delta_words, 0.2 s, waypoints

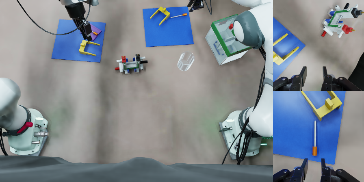R 313 1078 819, -22 97 -6, -24 0 97, 30. L -224 954 555, 24 83 -50, 58 -53 -61, 37. Camera 1146, 1 96 29, 100 -1 0

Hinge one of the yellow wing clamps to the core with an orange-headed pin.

R tipaway 0 open 1 L left 20 away 12 cw 7 tipright 13 open 1
